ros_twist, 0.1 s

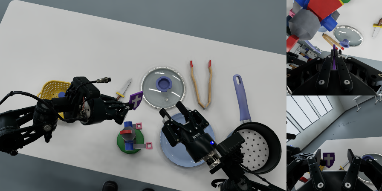R 397 -70 244, 70 71 -13, 56 -65 -52, 65. L 394 54 175, 38 -65 -66, 53 73 -42, 6. Camera 205 -28 992, 27 5 -96, 19 -98 0

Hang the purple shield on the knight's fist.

right_twist: {linear: {x: 0.000, y: 0.000, z: 0.000}, angular: {x: 0.00, y: 0.00, z: 0.00}}
right_gripper: {position: 0.066}
left_twist: {linear: {x: 0.039, y: -0.068, z: 0.083}, angular: {x: 0.97, y: -0.98, z: -0.91}}
left_gripper: {position: 0.000}
